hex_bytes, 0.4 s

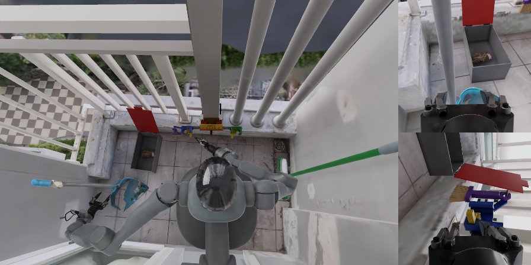R -120 1543 382, -75 33 57, -28 -94 17, 35. L -723 1527 10, 15 73 67, 97 2 -24, 63. Camera 1834, -6 96 27, 100 7 0

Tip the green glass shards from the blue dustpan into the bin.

800800800800800800A638D57587F976585C8995A6
